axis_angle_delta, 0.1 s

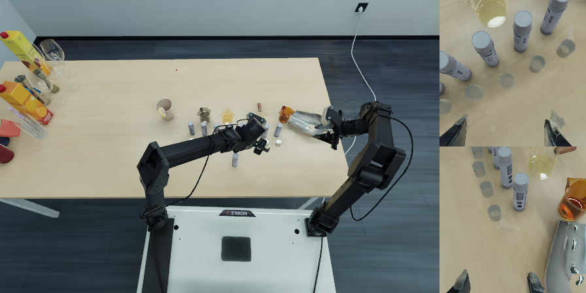R 342 -318 148, 24 70 -67, 94 -34 -1, 44. L 309 -57 136, 53 -31 -79, -51 -86 0, 60. Camera -159 45 957, 47 3 -88, 3 -100 -1

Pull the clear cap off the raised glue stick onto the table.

right rotation: -0.32 -0.95 0.00 0.1; gripper: 4.4
left position: -0.8 2.9 0.7; rotation: -0.43 -0.60 -0.67 2.3
